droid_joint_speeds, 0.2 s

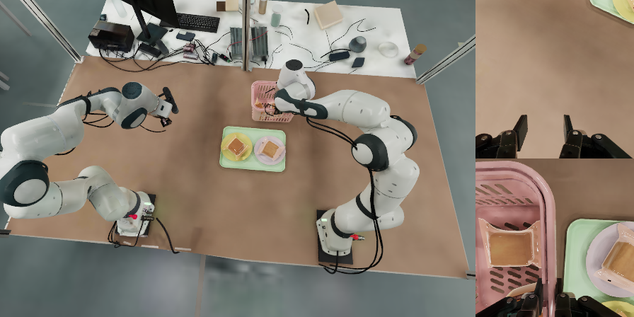R joints 10 24 25 -102 -10 126 123, 553 -179 176, -1 4 -100, -100 -7 0, 18. L joints -44 -27 24 -154 23 142 23, 423 381 243, 25 -5 -97, -84 -51 -19, 46. Camera -146 -16 1266, 35 2 -94, 8 -100 1

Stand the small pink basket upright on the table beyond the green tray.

[0.20, 0.31, -0.08, 0.48, -0.04, -0.18, 0.13, 1.00, 0.00, 0.00, 0.00, 0.00, 0.00, 0.00, 0.00, 0.47]
